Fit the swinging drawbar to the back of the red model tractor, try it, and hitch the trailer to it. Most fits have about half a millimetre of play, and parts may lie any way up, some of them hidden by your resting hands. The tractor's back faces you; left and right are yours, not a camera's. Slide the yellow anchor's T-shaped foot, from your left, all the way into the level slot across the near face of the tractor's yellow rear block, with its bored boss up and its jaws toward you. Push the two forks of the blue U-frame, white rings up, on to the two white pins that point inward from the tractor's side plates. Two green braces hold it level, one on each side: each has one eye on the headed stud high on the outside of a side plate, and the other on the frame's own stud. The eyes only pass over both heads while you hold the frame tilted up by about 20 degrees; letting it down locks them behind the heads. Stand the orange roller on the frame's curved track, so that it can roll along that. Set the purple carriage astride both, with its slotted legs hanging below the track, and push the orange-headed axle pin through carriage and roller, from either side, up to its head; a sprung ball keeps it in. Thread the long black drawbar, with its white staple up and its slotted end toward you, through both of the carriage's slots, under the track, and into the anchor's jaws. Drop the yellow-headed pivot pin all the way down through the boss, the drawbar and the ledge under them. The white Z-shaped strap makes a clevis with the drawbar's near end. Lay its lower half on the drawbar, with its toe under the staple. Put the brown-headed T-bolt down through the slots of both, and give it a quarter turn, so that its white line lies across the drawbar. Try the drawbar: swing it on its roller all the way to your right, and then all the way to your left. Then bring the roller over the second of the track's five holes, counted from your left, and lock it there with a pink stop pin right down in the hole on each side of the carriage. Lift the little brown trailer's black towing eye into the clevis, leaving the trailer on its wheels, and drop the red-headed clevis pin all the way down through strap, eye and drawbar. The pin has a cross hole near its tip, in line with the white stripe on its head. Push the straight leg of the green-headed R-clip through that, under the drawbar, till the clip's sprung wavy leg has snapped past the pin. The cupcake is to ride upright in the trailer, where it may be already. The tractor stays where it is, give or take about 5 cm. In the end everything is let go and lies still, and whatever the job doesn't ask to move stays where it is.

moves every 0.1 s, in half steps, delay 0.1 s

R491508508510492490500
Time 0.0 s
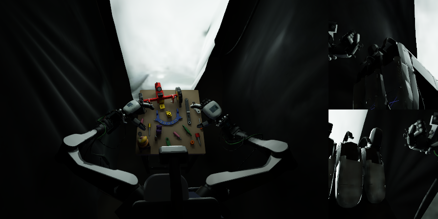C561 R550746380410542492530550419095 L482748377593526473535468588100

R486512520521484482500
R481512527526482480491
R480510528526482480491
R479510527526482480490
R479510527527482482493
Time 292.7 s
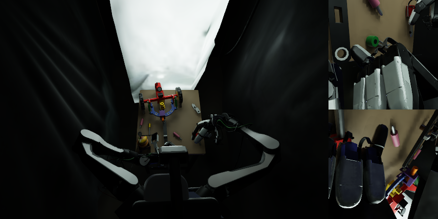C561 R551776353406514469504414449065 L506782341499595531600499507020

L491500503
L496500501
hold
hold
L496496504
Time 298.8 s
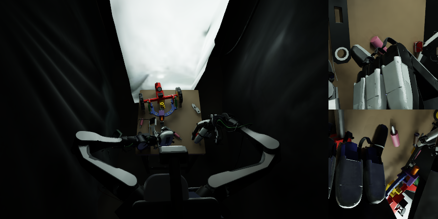C561 R551776353406514469504414449065 L501783366493594533600505506020

hold
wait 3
L504498504
L507498507500498500490
L508498509500496500490
L508498509499494499490
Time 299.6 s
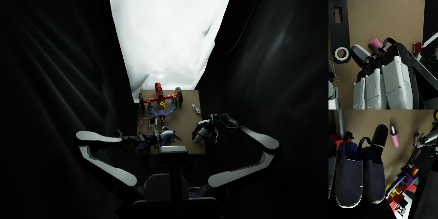C561 R551776353406514469504414449065 L502782367493594533600505507020

L508496511499494499490
L510496513500492500490
L507498510499496501490
L507500504
L506500506
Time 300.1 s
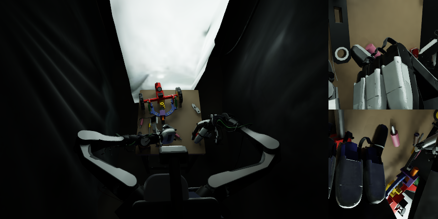C561 R551776353406514469504414449065 L503782369493594532599504510020

L506502506
L504502507
L503502509
L503502506
L500500503
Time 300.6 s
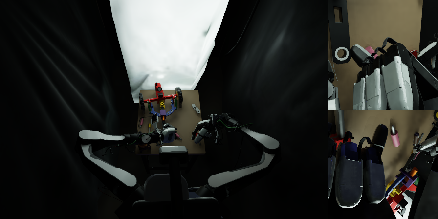C561 R551776353406514469504414449065 L504782370493595532599504510020

hold
hold
hold
hold
hold
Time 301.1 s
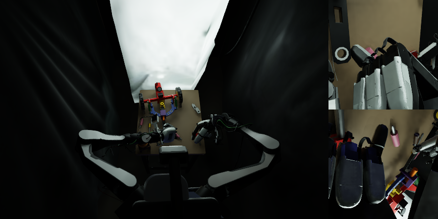C561 R551776353406514469504414449065 L504782371493595532599504510020

hold
hold
L500502500
L500502503501500499490
L500502503503498500519
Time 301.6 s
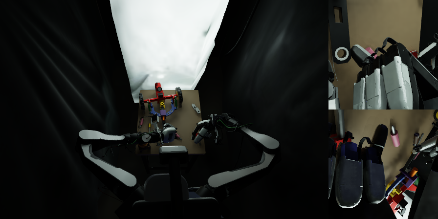C561 R551776353406514469504414449065 L504782371493595531599504510020

L497502503503500500519
L497500503503500500515
L497504497497500500509
L499504496497500500507
L499504496497500500505
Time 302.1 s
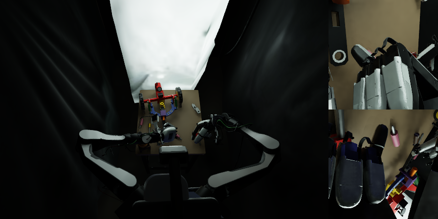C561 R551776353406514469504414449065 L505782372493594534599504510029

L499502496499500499505
hold
hold
hold
hold
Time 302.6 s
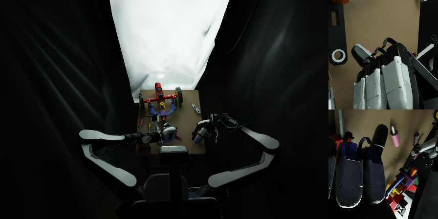C561 R551776353406514469504414449065 L505782371494594533599503510030

hold
hold
hold
hold
hold
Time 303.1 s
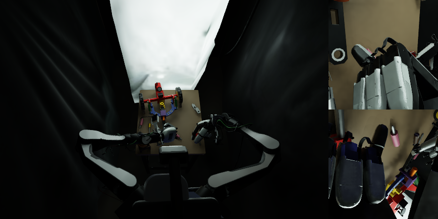C561 R551776353406514469504414449065 L505782371494594533599503510030

hold
L500470500514500500500
L500438500528500503500
L482448504516500502500
L466472511497500500500
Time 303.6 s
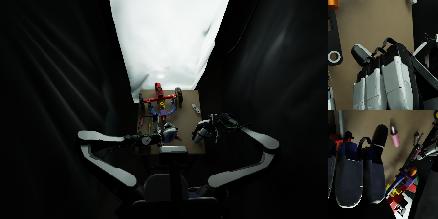C561 R551776353406514469504414449065 L504774370494590542600503507030

L440496533489504503500
L426510545479502501500
L437512539482498498500
L440512536480496497500
L446512533482500496500
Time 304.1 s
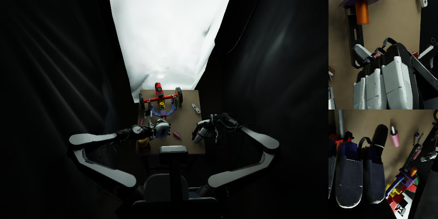C561 R551776353406514469504414449065 L492777377495596528600504504030

L449512533482502496500
L463508525489500497500
L467508521492500500496
L474510514489500497500
L477510514490500496500
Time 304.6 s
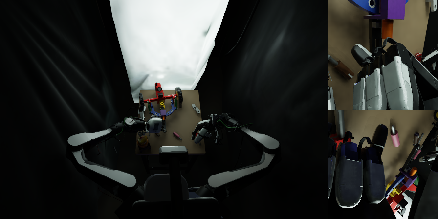C561 R551776353406514469504414449065 L485779381498598518600501503030

L477510514492500497500
L480510508493500499500
L484510507493502499500
L487508507493502499500
L486508508493500499500
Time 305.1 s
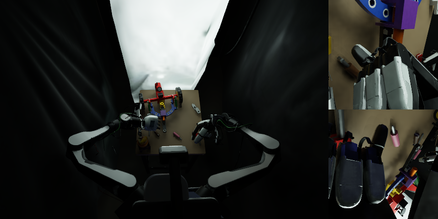C561 R551776353406514469504414449065 L481780383500599513600499502030

L489506508
L493504504
hold
hold
hold
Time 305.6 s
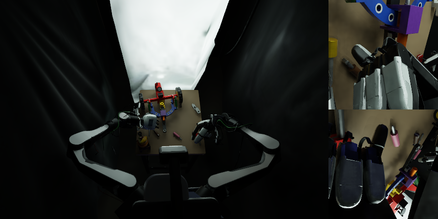C561 R551776353406514469504414449065 L479781384501599511600499503030

hold
L501520499497504500500
L501534499497506500500
L501540496496506501500
L501528496
L503522500
L501518501
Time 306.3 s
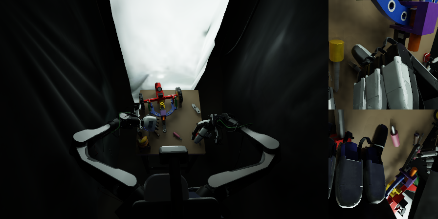C561 R551776353406514469504414449065 L479788384501600509600499500030

L499520501501500501500
L500518500
L500516500
L500514500
L499516501
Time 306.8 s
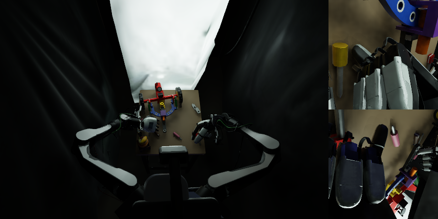C561 R551776353406514469504414449065 L479791384501600510600499499030

L499512501
L499508501
L500508500
L500508500500498503472
L500508500500498503472
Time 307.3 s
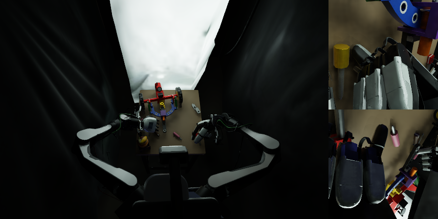C561 R551776353406514469504414449065 L479792384501600509600499500019

L504506499500500500483
L504504496500502500488
L503504494499500501488
L503504494499500501488
L501504496
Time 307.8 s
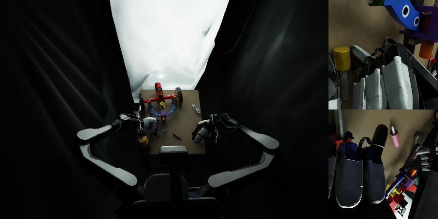C561 R551776353406514469504414449065 L479792385501599510600499500015

L501504496
L501504496
L501504496
L501504496
L501504496
L501504496
L501504496
L501504496
L501504496
L501504496
L501504496
L501504496
L506472492499504499490
L509442489499506499490
L520422480500516497490
L526414483503522494490
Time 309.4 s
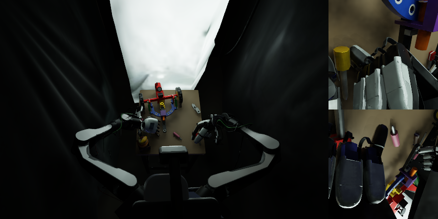C561 R551776353406514469504414449066 L483785380501600507600500492015

L533430476504530496490
L543444466503536494490
L543464464501538496490
L540478466500536497490
L540488466501536499490
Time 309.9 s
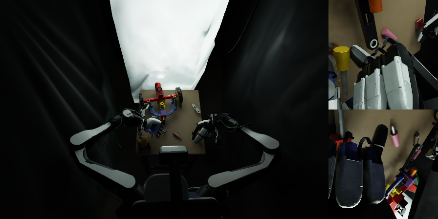C561 R551776353406514469504414449066 L490777374503600508594500467015

L544492465500538497490
L547492462500538497490
L546492461500538497490
L546494461500538497490
L546496461499538499490
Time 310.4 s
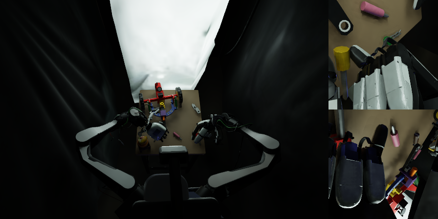C561 R551776353406514469504414449066 L499776365506600507580500440015

L541508465497536500490
L537516469499532499490
L529518475500524500490
L520518478499518501490
L516514482499514501490
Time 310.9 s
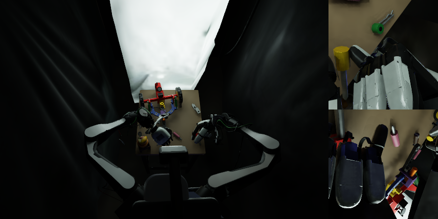C561 R551776353406514469504414449066 L507780358507600506563500423015

L513512487497512500490
L510508490499510499490
L507508493500508500490
L504508493500508500490
L506506494500508500490
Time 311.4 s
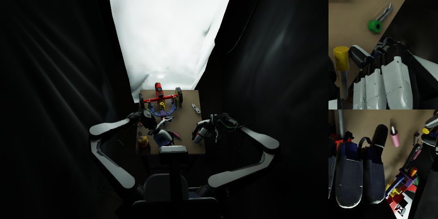C561 R551776353406514469504414449066 L510784356507600505557500418015

L506506494499506501490
L503500497
hold
L497496500
L496496501
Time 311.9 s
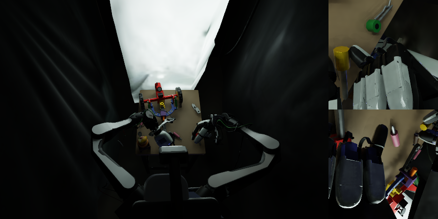C561 R551776353406514469504414449066 L511785354507600505554500416015

L496496501
L497496503
L499496501
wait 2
L501510499501504496490
L501520499503508494490
L497526497501506499490
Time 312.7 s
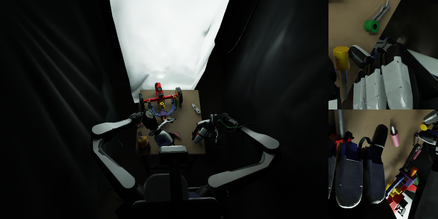C561 R551776353406514469504414449066 L511786355510599506552500415015

L497524497500506500490
L501516496
L501516499501502499490
L503516500
L501518501
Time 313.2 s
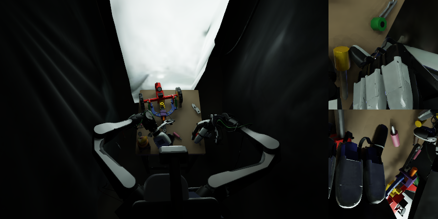C561 R551776353406514469504414449066 L510790354511599507549500413015

L501512501
L501506501
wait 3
L503498500
L503494500499502499490
L501496499499502499519
L500498500499500499519
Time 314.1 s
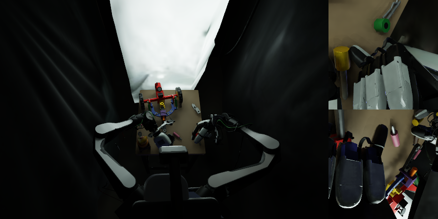C561 R551776353406514469504414449066 L510791354511599506549500413016

L500498500500500500515
L500500500500500500509
L500500500500500500507
L499500501500500500505
L500500500500500500505
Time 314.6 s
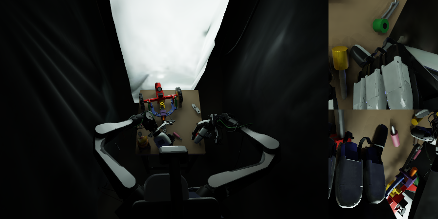C561 R551776353406514469504414449066 L511791354511599506549499413025

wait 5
R486500503511492492500 L497472500
R472502503523486486500 L494442500
R453496501530480488496 L493430507501492499500
R448496495528478489500 L486438520503480500500
R451498492528478489494 L473454527501470501500
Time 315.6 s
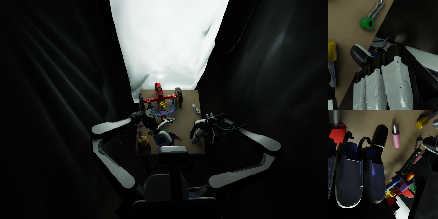C561 R546778354412531464500424435066 L510781355510599505553499415025

R451498492527478490495 L466462534501464501500
R449498491528478492493 L459478535500462503500
R451500492530478493494 L457486534500460503500
R451500490530478496493 L457494534500460503500
R452500488528478495495 L459498532499460501500
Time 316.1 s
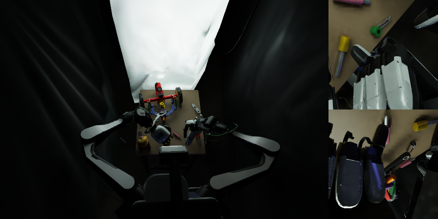C561 R537778355421548461505442419058 L503775362507600507576499435025

R453502487527476496493 L456502532497460503500
R453506487528476497495 L456502532496460504500
R455506488528476500493 L459500532497462503500
R456506484525476500494 L460500534499462501500
R456506487524476502492 L459500532497462503500
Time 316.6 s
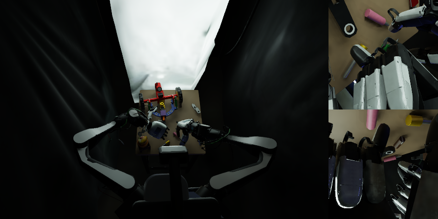C561 R527779355429559463519465408049 L495775369503600505593499463025

R456508487525474503495 L459502532497460503500
R458508488524472504493 L460504531496462501500
R459508487523472506495 L460508531496462501500
R475506488514484503500 L472506520499476501500
R482508493510486502495 L476508518500480500500
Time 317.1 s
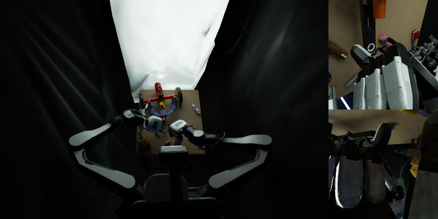C561 R518779354433564462538485409042 L487776377501600502600499492025

R482506498510486502495 L479510515497480500500
R483506500511486503500 L476510518499478501500
R486506500508490503500 L479508515499482501500
R489508500507490501500 L486504508499490501500
R486506500507490501500 L493502501
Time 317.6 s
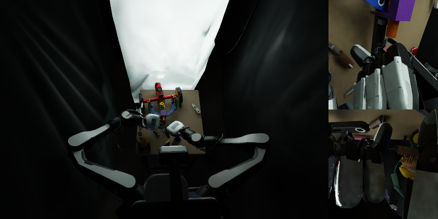C561 R513780353436566461547494412038 L483778379501600500600499505025

R484506498507488501500
R484506498508488503500
R486506497508488503500
R493506499506494500500
R499504499
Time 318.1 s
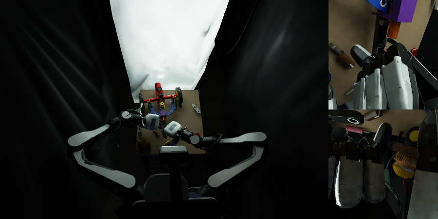C561 R510780353437567460554500416038 L483778379501600500600499505025

hold
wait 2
R501518501499494499500
R500532503497490500500
R501538504497488497500
R503528503500492497500
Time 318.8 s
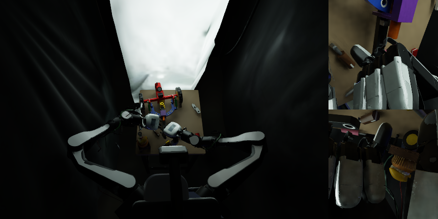C561 R510785353440567456559500419038 L483778379501600500600499505025

R500522503
R500520500
R500520503
R500518503
R500512503
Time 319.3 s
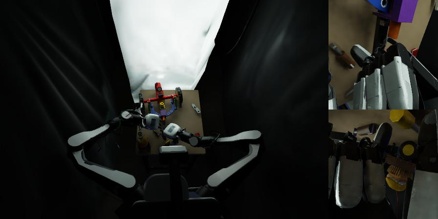C561 R510789354441567455560499420038 L483778379501600500600499505025

R500512500
R500514500
R500512500
R500506500500502500485
R500504500500502500485
